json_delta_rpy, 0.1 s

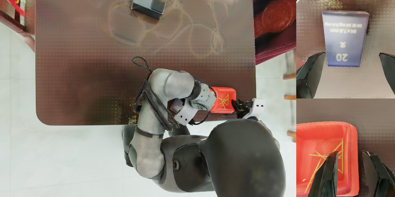R 167 -301 47, 70 2 -71, -3 -100 -6, 28. L 163 -57 50, 2 0 -100, 53 85 1, 71. Camera 133 227 728, 5 -20 -98, 2 -98 20

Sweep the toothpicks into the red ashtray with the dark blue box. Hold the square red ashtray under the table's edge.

{"right": {"position": {"x": -4.2, "y": -1.5, "z": 11.6}, "rotation": {"roll": 0.2, "pitch": -0.1, "yaw": 0.9}, "grip": 0.35}, "left": {"position": {"x": 3.7, "y": 12.1, "z": 7.7}, "rotation": {"roll": 0.0, "pitch": 0.1, "yaw": 2.6}, "grip": 0.88}}
